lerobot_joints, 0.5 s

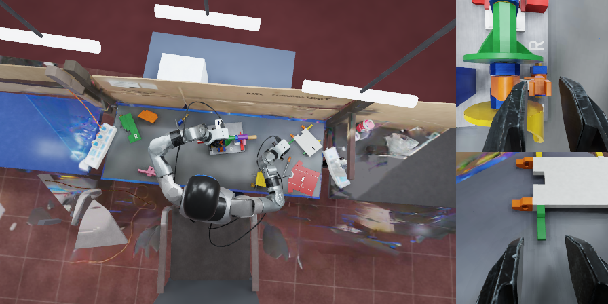R joints -16 -48 21 -3 74 9 -65, 321 -331 37, 61 -61 -50, -68 -73 7, 29. L joints -97 49 -76 -3 -84 61 -26, 265 -6 113, -4 -52 -85, -95 -24 19, 21. Camera 55 -72 1270, 15 2 -99, 15 -99 0
{"right_j1.pos": -15.6, "right_j2.pos": -47.6, "right_j3.pos": 21.0, "right_j4.pos": -3.1, "right_j5.pos": 73.8, "right_j6.pos": 9.5, "right_j7.pos": -64.6, "right_grip.pos": 35, "left_j1.pos": -97.2, "left_j2.pos": 48.5, "left_j3.pos": -76.4, "left_j4.pos": -3.4, "left_j5.pos": -83.9, "left_j6.pos": 61.3, "left_j7.pos": -26.0, "left_grip.pos": 26}

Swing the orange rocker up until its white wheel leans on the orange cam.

{"right_j1.pos": -17.6, "right_j2.pos": -46.8, "right_j3.pos": 21.3, "right_j4.pos": 2.3, "right_j5.pos": 73.0, "right_j6.pos": 9.2, "right_j7.pos": -61.2, "right_grip.pos": 37, "left_j1.pos": -97.3, "left_j2.pos": 48.7, "left_j3.pos": -76.2, "left_j4.pos": -3.6, "left_j5.pos": -83.6, "left_j6.pos": 61.0, "left_j7.pos": -26.4, "left_grip.pos": 26}
